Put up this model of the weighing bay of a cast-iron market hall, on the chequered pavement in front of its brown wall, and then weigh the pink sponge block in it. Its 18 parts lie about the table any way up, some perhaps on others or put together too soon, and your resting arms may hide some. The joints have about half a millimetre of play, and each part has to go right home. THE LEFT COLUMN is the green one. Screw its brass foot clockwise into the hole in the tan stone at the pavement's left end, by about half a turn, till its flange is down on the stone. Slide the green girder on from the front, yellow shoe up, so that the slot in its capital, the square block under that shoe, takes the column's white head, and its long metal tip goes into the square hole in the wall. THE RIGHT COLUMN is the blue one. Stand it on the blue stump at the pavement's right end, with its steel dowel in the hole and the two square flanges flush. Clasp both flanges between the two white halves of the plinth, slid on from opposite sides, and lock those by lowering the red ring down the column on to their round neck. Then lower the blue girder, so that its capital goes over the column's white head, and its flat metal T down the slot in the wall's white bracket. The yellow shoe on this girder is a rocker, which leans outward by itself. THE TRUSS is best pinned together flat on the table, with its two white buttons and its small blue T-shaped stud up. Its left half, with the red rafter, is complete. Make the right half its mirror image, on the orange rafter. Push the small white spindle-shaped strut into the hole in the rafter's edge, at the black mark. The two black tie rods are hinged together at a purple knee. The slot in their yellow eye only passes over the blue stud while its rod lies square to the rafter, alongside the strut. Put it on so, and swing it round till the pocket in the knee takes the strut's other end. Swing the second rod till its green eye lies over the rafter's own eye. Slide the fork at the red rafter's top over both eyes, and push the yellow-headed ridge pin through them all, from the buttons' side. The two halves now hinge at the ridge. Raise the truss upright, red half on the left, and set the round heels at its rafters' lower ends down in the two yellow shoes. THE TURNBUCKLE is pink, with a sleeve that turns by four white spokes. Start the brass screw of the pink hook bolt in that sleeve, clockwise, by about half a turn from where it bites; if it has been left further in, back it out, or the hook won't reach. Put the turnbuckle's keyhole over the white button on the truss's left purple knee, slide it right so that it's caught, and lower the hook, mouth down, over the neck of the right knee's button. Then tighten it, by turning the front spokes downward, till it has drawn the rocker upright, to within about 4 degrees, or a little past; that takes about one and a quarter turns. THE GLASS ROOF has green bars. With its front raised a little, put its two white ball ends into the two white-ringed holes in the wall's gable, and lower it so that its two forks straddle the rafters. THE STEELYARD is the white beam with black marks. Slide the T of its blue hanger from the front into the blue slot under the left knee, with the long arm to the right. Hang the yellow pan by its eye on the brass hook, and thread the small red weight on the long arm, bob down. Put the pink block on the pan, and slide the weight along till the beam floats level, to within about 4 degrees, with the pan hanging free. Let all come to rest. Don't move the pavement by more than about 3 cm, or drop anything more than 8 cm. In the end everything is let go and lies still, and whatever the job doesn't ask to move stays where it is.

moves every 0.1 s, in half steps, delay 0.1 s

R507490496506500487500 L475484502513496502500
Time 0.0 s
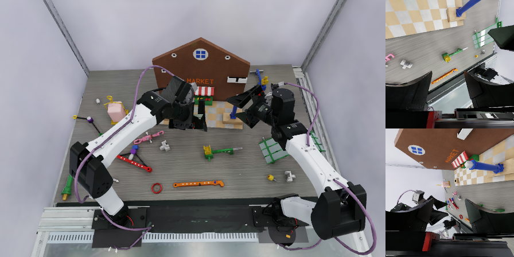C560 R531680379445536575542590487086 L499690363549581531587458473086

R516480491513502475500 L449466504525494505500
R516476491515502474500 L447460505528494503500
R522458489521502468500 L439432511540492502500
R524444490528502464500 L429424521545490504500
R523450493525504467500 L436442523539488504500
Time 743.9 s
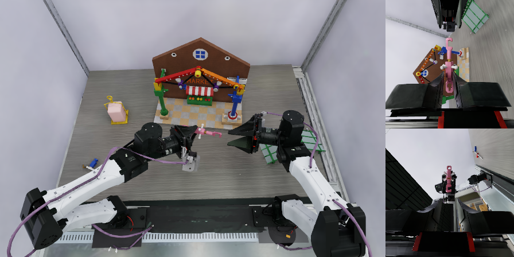C560 R524672342403509523498589455040 L500675352588525540496589454020

R478504516504506499500
R480502515504508501500
R485500513504508501500
R490498509504508501500
R494500508504506501500
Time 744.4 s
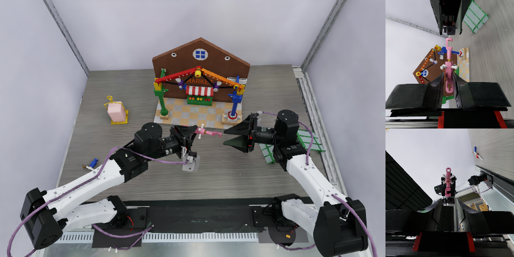C560 R521672343403509523498589454040 L500675352588525540496589454020

R494502508504506501500
R496502506504506501500
R496502506
R496504506
R496504506
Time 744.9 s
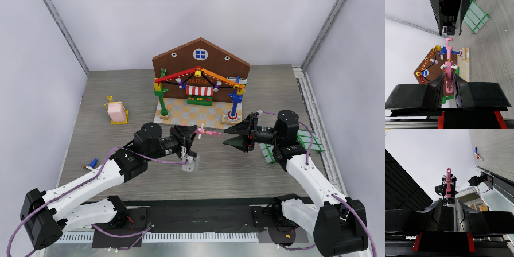C560 R521672344403509524497589455040 L500674351588524540497589454020

R496504506
R496504506
R496504506
R495504504
R497500503
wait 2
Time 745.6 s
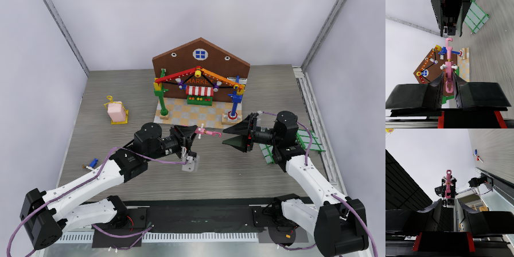C560 R520673344404509526496589456040 L500674351588524540497589454020

hold
hold
R489498504504498499500
R479496507508498498500
R479496507508498498500
R481492512510500497500
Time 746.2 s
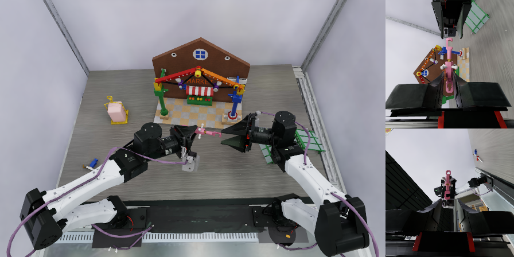C560 R518674344404510525497589455040 L500674351588524540497589454020

R483486514512502498500
R487482513512500498500
R485480513513500500500
R485480513513500500500
R483482512511500501500
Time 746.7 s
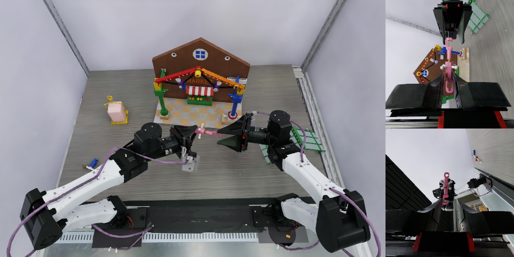C560 R516675345404511524499589455040 L500674351588524540497589454020

R481482512511500501500
R487478513511502501500
R492478513511502501500
R497478509509502501500
R499478509509500501500
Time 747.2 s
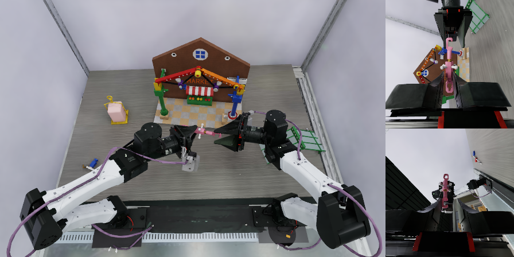C560 R513676346404511525499590455040 L500674352588524540497589454020

R498478507509500501500
R498478507509500501500
R498478507509500501500
R498478507509500501500
R498478507509500501500
R497482505509500501500
R499490503
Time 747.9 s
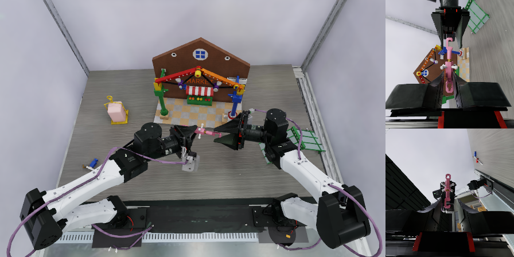C560 R513674347404510525498590457040 L500674352588524540497589454020

hold
hold
hold
R500502500502500499460
R500500500500500500460
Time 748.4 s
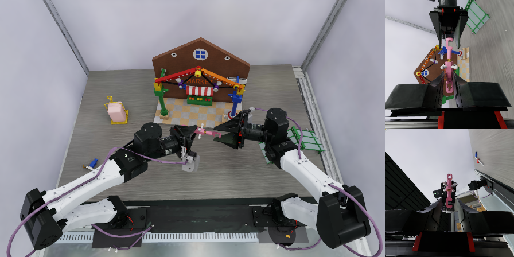C560 R513673347404510525498591459033 L500674352588524540497589454020

R500500500500500500474
R500500500500500500485
R500500500500500500485
R500500500500500500485
R500500500504498499490
R502500499508498498490
R502500499513498496490
R502498499517496494490
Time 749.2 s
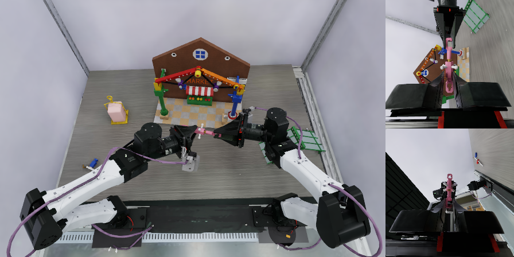C560 R513673347404510525499592461016 L500674352588524541497589454020

R501498497523496493490
R501498497524494490490
R501500497528494489490
R501500497528494489490
R501500497529494491490 L503504497
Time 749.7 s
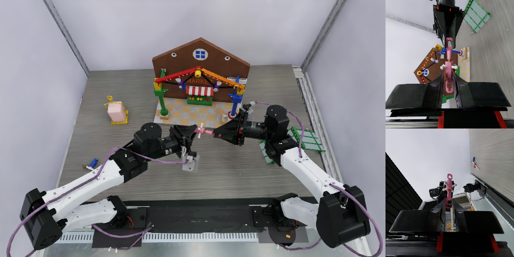C560 R513672347404510525504597475016 L500674352588524541497589455020

R501500497529494491490 L503504497
R501500497530494488490 L503504497
R503500497530494488490
R503500497530494488490 L501502497
R503500497530494488490 L502502499
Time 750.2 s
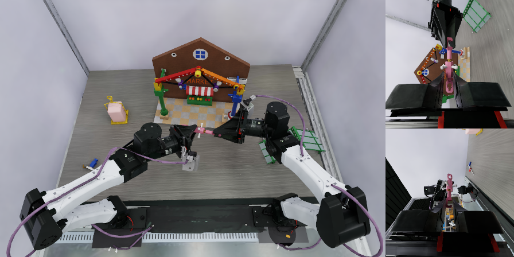C560 R513672348404512525510599493016 L500674352588524542497589455020

R503500495530494488490 L502502499
R503500495530494488490 L503502497
R503500495530494490490 L503504497
R503500495530494490490 L503504497
R503500495530496490490 L503504497
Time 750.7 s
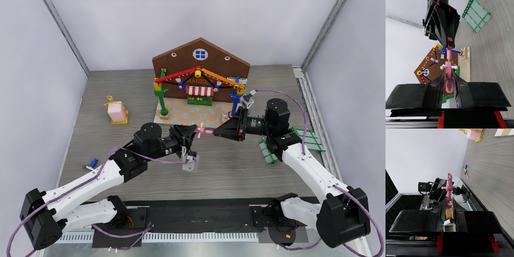C560 R513672348404513524516598512016 L500674352588524542497589455020

R503500495530496488490 L503502497
R503500495530496488490 L503504497
R503500495530496488490 L503504497
R503500495530498488490 L503502497
R503500495530498488490 L503502497
